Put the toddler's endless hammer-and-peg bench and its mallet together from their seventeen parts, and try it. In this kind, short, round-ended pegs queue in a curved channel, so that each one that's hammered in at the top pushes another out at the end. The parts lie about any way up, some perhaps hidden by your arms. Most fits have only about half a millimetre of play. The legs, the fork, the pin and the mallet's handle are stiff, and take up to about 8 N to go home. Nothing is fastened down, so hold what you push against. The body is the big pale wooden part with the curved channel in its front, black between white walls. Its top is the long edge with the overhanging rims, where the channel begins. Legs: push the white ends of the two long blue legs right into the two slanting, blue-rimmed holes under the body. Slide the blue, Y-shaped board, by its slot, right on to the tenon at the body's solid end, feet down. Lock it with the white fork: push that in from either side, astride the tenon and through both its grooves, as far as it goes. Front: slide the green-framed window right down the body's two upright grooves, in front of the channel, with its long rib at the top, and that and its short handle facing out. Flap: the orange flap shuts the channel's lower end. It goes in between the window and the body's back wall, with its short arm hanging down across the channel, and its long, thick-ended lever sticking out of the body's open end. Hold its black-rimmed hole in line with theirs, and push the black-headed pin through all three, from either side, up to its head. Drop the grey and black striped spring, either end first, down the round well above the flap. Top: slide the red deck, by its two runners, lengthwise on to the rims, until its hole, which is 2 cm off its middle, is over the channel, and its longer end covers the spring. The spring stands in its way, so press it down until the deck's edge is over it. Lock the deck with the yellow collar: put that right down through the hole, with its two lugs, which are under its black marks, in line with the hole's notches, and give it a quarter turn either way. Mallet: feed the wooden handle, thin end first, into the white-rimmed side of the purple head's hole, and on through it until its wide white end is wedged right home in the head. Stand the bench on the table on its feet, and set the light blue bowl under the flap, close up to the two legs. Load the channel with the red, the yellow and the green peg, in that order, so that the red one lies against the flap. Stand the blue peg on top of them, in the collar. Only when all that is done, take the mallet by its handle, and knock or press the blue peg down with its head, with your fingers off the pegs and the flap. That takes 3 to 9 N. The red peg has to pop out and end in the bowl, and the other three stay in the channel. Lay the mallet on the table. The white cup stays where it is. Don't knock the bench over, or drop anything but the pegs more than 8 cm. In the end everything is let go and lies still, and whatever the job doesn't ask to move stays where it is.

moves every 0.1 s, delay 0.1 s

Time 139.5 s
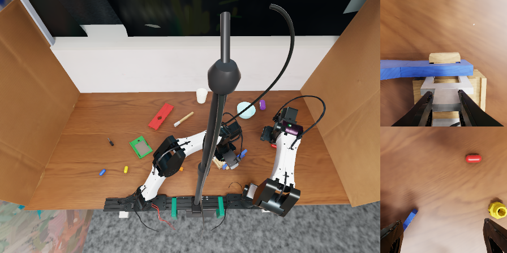C557 R601699354517591538591500459065 L550726338530594486416519450019

hold
hold
hold
hold
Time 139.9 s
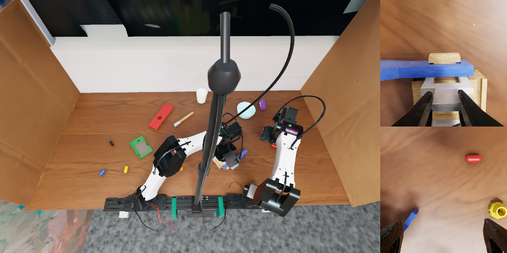C557 R601699354517591538591500459065 L550727338529594485415519450019

hold
L500498501
L502498498
L504497494500501498490
L505496492
L506496492500501497490
L503495496
L500496500
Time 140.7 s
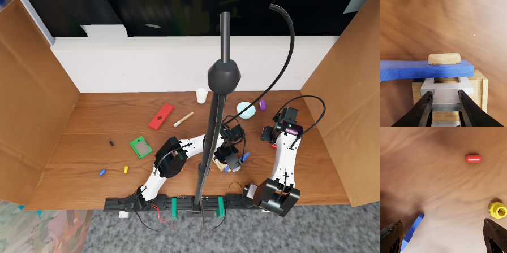C557 R601699354517591538591500459065 L553727335530594484414520452019

L497496502
L497496503
L497496503
L497496503
L497496503
L497495503
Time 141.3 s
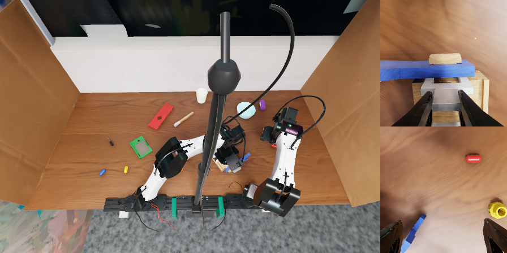C557 R601699354517591538591500459065 L553727334531594484414520452019

L497495503
L497495502
L497495502
L498495502
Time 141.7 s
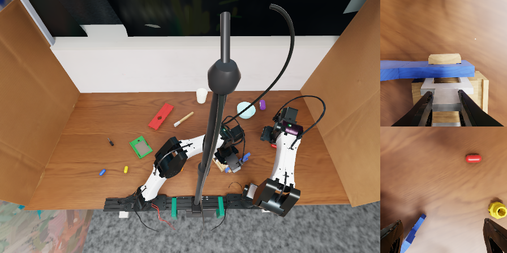C557 R601699354517591538591500459065 L553727334531594483415520452019

L499495503
L499495503
L499495502
L500495502
L500497501
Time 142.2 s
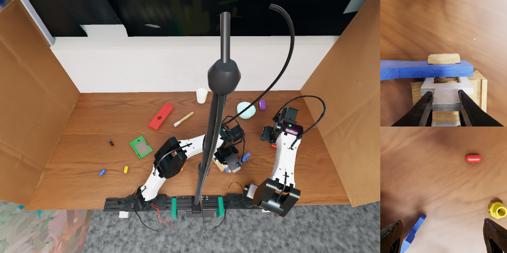C557 R601699354517591538591500459065 L553726334532593484415521452019

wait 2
L500500502
L500500501
L500500500500500501490
L500500500
hold
L504499499502501500490
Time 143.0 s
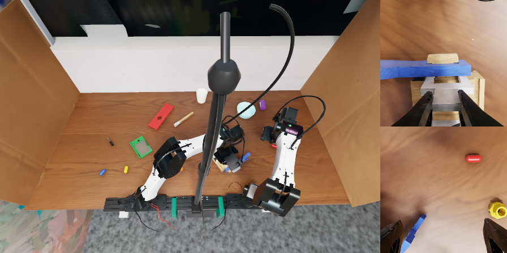C557 R601699354517591538591500459065 L552726334531594483415520452019

L506499496
L507499494503501501490
L509498491504501501490
L510497489504501501490
